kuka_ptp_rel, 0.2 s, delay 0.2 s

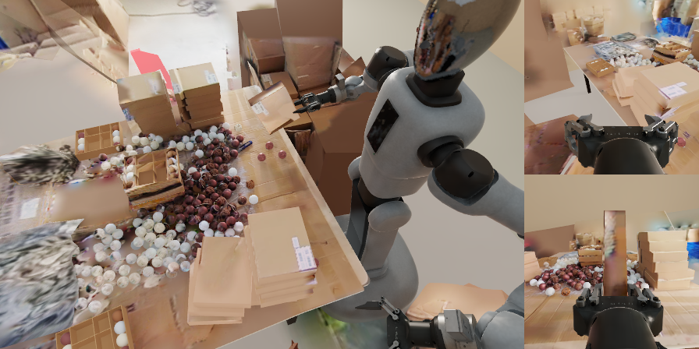R joints -142 64 67 104 54 31 -39, 208 -476 180, 98 14 -15, 13 -99 -5, 45. L joints 143 -53 -114 -122 -52 35 51, 297 462 334, 75 -29 -59, -37 -93 -2, 102. Camera 528 584 1138, -10 -60 -80, -99 17 -1

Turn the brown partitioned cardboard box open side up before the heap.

R: PTP_REL {A1 4.90, A2 7.71, A3 -1.52, A4 2.53, A5 -24.26, A6 5.72, A7 6.90}
R: GRIP(34.3)
